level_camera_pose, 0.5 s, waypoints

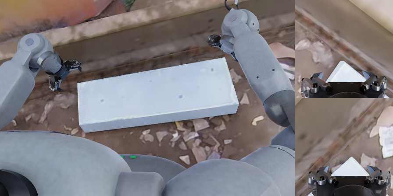R 155 926 597, -2 93 36, 81 22 -54, 97. L -421 928 524, -4 98 19, 68 -11 72, 97. Camera 1080, -12 90 42, 99 14 0
R539731399498593536581522446097 L395732381496598519568489572097

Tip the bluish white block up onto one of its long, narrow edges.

R539738402497596527578519441097 L395739382498600508560495580097
